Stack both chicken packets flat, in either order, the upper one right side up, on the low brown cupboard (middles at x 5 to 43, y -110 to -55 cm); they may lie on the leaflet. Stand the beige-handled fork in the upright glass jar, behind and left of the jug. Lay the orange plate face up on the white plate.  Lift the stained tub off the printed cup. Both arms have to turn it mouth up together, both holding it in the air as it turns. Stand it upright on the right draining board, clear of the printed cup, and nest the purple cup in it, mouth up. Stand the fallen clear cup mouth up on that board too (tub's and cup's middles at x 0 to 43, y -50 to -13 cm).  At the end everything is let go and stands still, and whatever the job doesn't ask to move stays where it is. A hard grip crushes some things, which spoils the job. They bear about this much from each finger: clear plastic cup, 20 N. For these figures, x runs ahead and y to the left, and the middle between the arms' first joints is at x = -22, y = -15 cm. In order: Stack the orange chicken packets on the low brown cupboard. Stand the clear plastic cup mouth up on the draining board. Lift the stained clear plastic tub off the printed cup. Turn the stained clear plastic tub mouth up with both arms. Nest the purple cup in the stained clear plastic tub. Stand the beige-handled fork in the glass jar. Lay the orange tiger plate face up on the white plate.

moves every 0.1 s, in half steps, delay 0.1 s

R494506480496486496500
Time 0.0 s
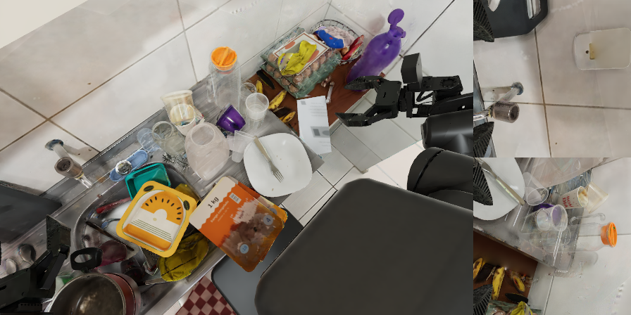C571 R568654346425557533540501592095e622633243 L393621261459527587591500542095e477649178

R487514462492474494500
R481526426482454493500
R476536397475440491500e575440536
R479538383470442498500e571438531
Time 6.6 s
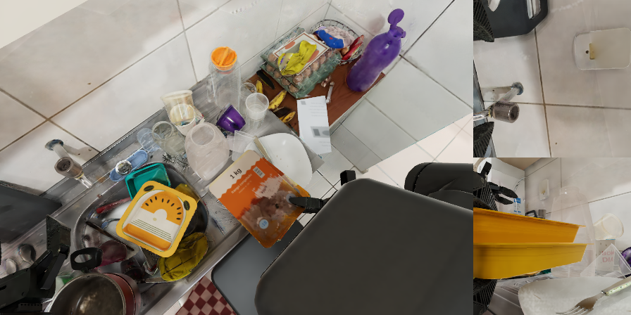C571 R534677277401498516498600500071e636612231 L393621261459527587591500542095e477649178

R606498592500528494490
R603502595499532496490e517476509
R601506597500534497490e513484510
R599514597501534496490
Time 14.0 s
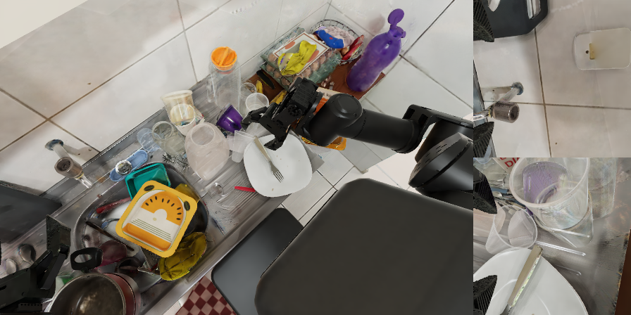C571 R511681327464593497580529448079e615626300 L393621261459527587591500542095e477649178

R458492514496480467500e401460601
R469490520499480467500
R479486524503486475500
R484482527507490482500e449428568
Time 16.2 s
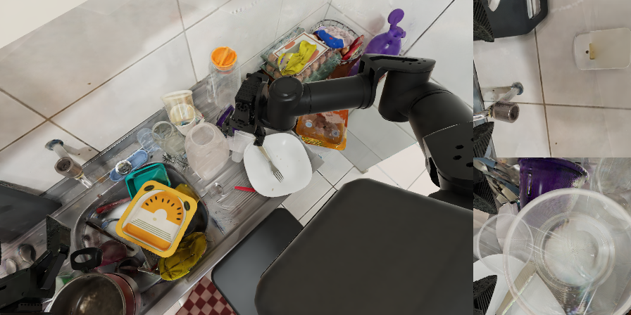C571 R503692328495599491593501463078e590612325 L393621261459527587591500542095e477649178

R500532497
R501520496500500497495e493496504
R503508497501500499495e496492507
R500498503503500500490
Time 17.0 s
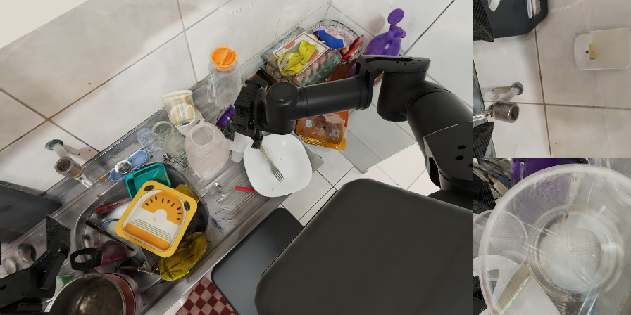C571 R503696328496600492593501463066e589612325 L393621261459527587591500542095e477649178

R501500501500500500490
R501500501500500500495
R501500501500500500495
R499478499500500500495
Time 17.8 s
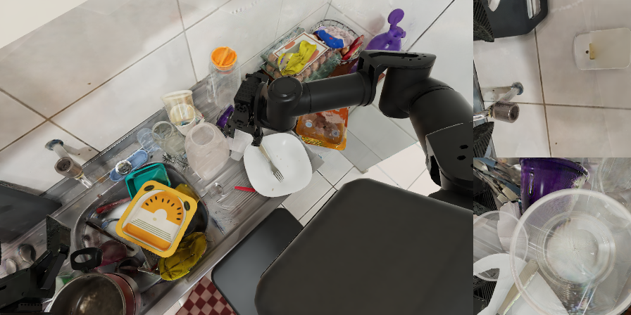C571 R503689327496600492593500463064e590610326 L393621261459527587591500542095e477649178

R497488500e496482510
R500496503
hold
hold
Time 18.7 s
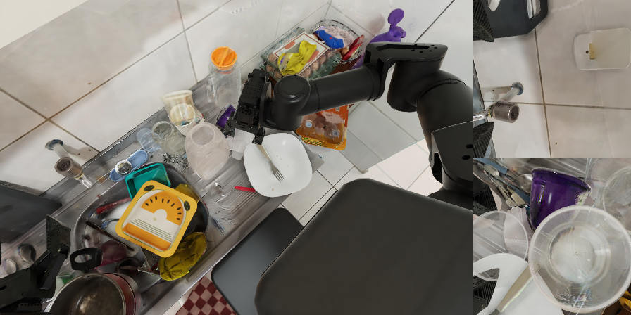C571 R504685328491600501596508474064e594606328 L393621261459527587591500542095e477649178

R536480456542436514500
R527482453545436512500
R507484442545438512500
R495486438544442510500
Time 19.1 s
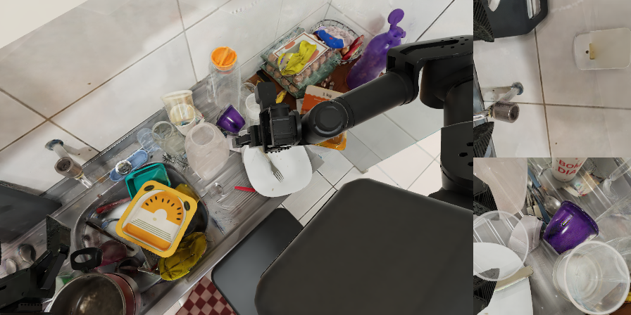C571 R507679321474593526595521522064e605601326 L393621261459527587591500542095e477649178

R481488435542444509500
R476492436542446509500
R466496438542450512500
R462500439544452513500
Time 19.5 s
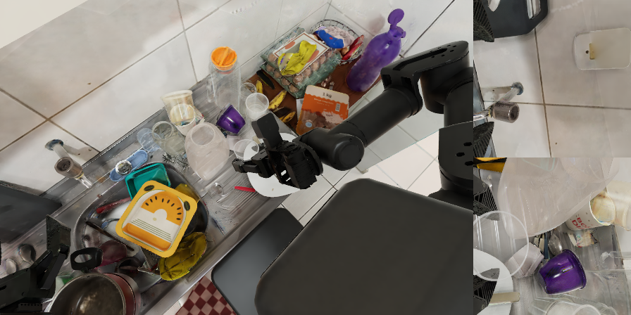C571 R502675311453578542577513563064e606604324 L393621261459527587591500542095e477649178

R459512450541460510500
R458524466535470507500
R469536480521482504500
R482542487511490503500e492534480
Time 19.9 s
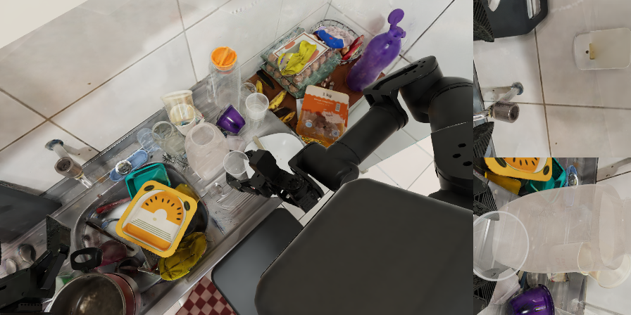C571 R494677304436561547558498582064e602611322 L393621261459527587591500542095e477649178

R494542494504496501500e503530480
R501544493
R501538496
R500534497
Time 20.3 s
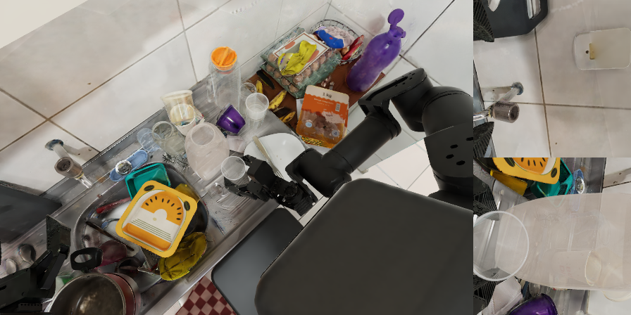C571 R492685303434558547555495583064e601616319 L393621261459527587591500542095e477649178

R501520496499500499521
R501508496500500500521
R500502497500500500517
R500502497500500500507
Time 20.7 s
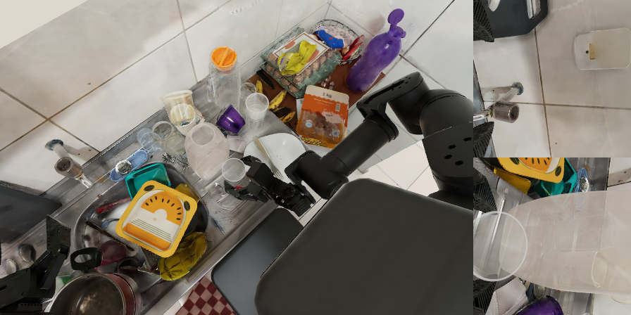C571 R492688303434558547555495583080e600617319 L393621261459527587591500542095e477649178

hold
hold
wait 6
R516488490
R528476480
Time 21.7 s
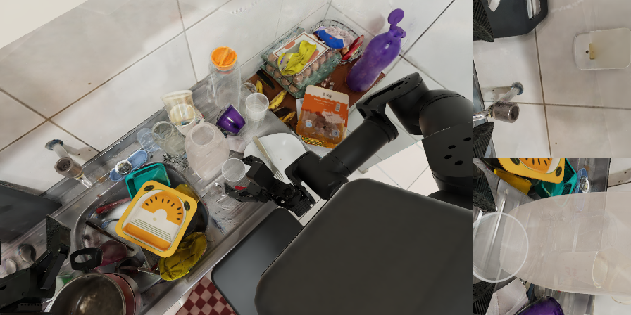C571 R492687302434558547555495583084e601617318 L393621261459527587591500542095e477649178

R547464471
R555454468
R557436503492508494500
R555422541483516491500
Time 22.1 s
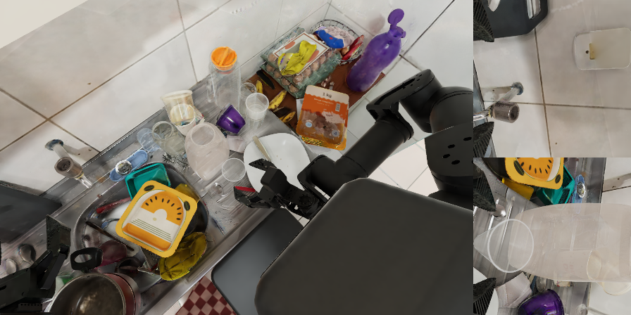C571 R501680297435560547556496583084e607613319 L393621261459527587591500542095e477649178

R529410592487524496500e555420513
R514418613489528497500e542424512
R501424623489528500500
R492426629489528503500
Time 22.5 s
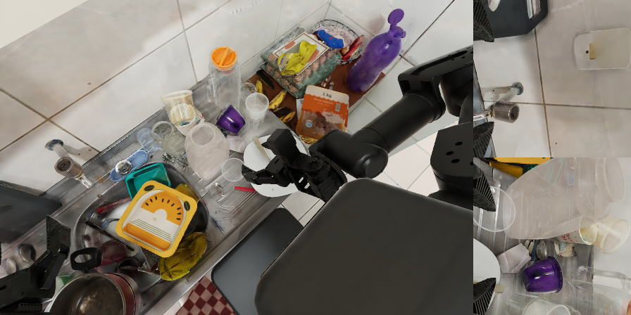C571 R508666312447570548569503573084e615599321 L393621261459527587591500542095e477649178

R480426633487532507505
R468430633486532508505
R440438618479530510506
R417444607473528513500
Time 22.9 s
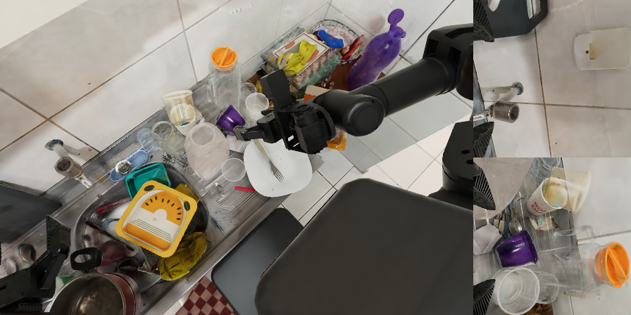C571 R504656335456576548582513555087e614591325 L393621261459527587591500542095e477649178

R385460569472518511500e407540531
R370478539473512507500e382554529
R361504499473504501500
R363514487477498497500
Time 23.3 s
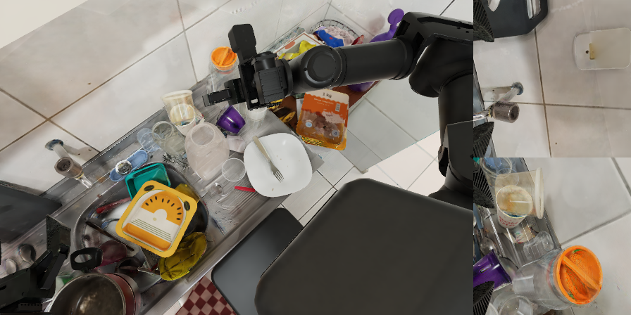C571 R484652347459583537588525540090e597596330 L393621261459527587591500542095e477649178

R378512480483496497500
R395512480486498497500
R427508483490498496505
R448504487494498497505
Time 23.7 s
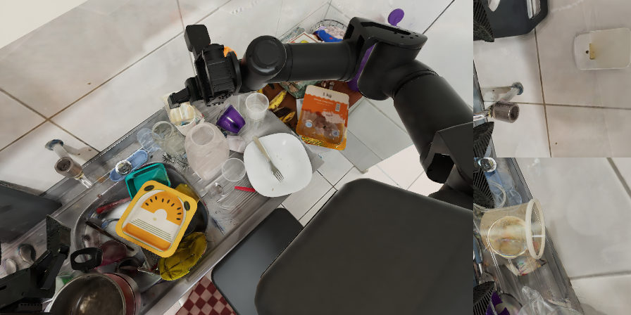C571 R463656344462589526589527538090e574601331 L393621261459527587591500542095e477649178

R473498493
R490498496
hold
hold
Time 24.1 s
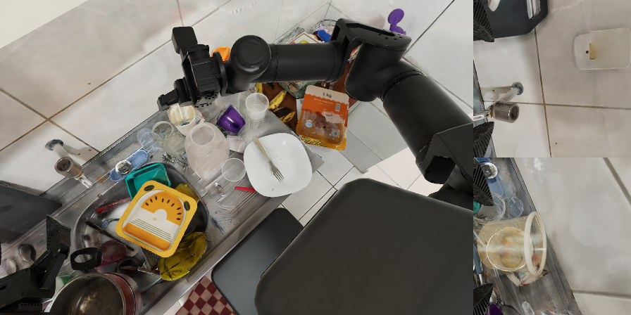C571 R458656343462589524589527538094e568601331 L393621261459527587591500542095e477649178

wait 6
R493516504499500499500
R487532510497500494500
R482546513497498492500
R476550513497498492500
R477550511
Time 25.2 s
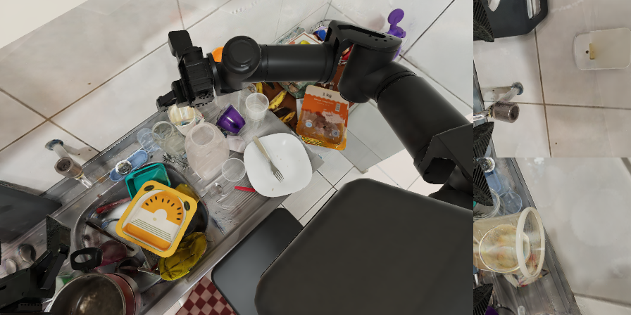C571 R455663345465591523589525538094e563601330 L393621261459527587591500542095e477649178

R480546508
R484540507
R489538506
R496524501500500500477
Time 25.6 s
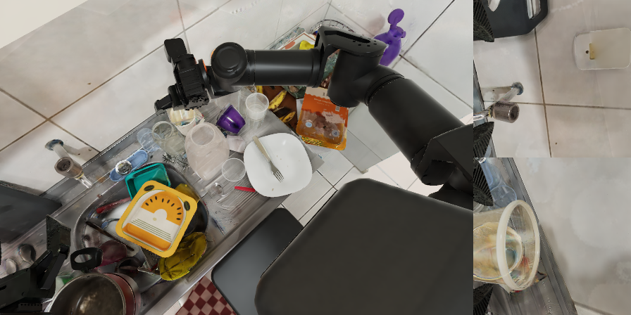C571 R451671348466592522590524538094e558602328 L393621261459527587591500542095e477649178

R500510497500500500477
R500502497500500500480
R501502501500500500491
R501502501500500500491
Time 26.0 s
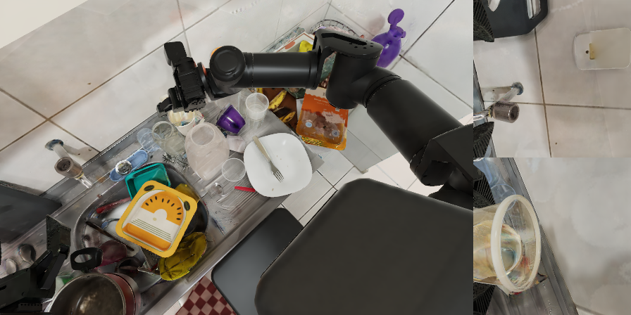C571 R451673347466591522589524538081e557603328 L393621261459527587591500542095e477649178

R501502501500500500491
R503486500
R504472499
R501452499
R499438499
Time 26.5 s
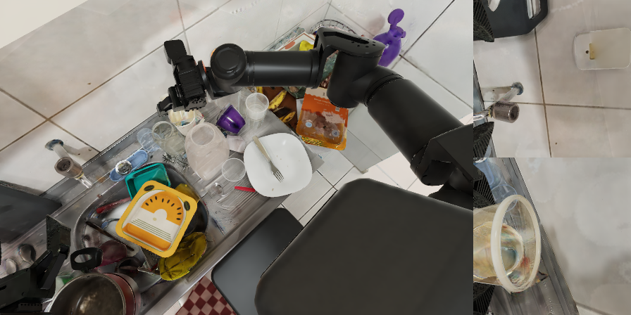C571 R452670347467592522590523538081e558602328 L393621261459527587591500542095e477649178

R497446500
R499458501
R501478501
R499488501
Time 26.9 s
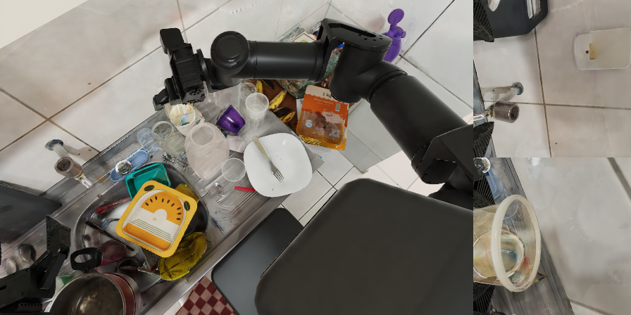C571 R452662346467592522590524538081e559600329 L393621261459527587591500542095e477649178

R499496501
hold
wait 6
R494486480500490500490
R487470462500480500490
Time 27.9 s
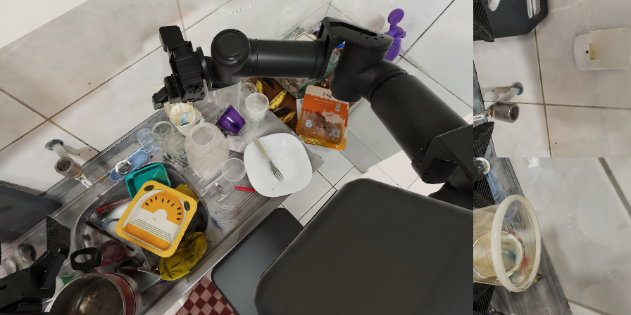C571 R452660346466592522589524539081e558599329 L393621261459527587591500542095e476649178

R473454428501464499490 L521508504494516497493
R462446399501450499490 L541516510490530493493
R457452377501442499490 L572532507483552483479
R458462373504442499490 L603542508479570473482e414450425
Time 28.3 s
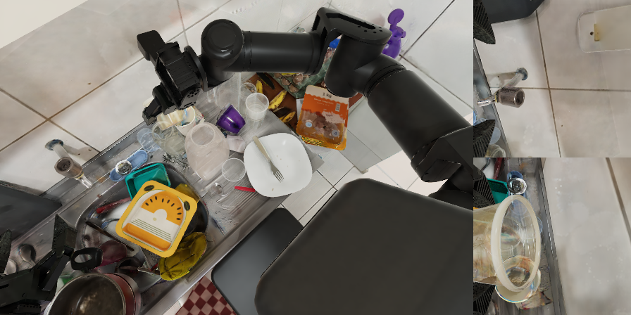C571 R447652330463592512575522562081e554595329 L401623264476532592597497526089e471646174

R470476367506440497490 L612544496479572465471e411442433
R479482360504438499490 L620544491479572456479
R501496361503438497490 L622538486482566448471
R518506364501438499490 L620534482483562441479
